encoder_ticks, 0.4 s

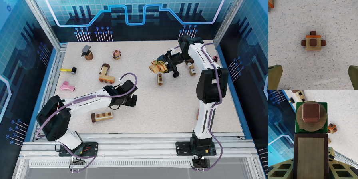R joints 5 120 107 -73 -59 31, 397 -121 191, -6 86 -50, -45 -47 -76, 31. L joints -52 90 58 -36 -18 -36, 260 66 88, 46 -8 -88, -19 -98 -1, 91. Camera -165 -2 933, 49 1 -87, -1 -100 -2
2108,3417,3265,1214,1374,2405,31,1459,3076,2712,1640,1845,1642,91

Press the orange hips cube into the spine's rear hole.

2108,3417,3265,1214,1374,2405,18,1477,3094,2668,1729,1852,1658,92
